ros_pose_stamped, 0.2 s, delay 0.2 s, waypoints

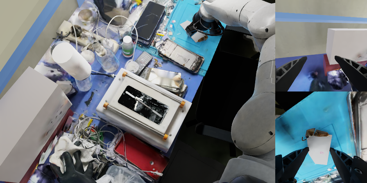R 254 -690 18, 16 -8 -98, 47 88 0, 61. L 455 192 222, 95 -17 -26, -17 -99 2, 82. Camera 176 3 1012, 16 -32 -93, -89 -45 0
right_pose: {position: {x: 0.2542, y: -0.6904, z: 0.0182}, orientation: {x: 0.242, y: 0.966, z: -0.022, w: 0.087}}
right_gripper: {position: 0.0615}
left_pose: {position: {x: 0.4546, y: 0.1922, z: 0.2222}, orientation: {x: 0.793, y: -0.061, z: 0.603, w: 0.059}}
left_gripper: {position: 0.0824}

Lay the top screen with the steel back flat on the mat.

right_pose: {position: {x: 0.2505, y: -0.6877, z: 0.0532}, orientation: {x: 0.236, y: 0.968, z: -0.022, w: 0.085}}
right_gripper: {position: 0.0755}
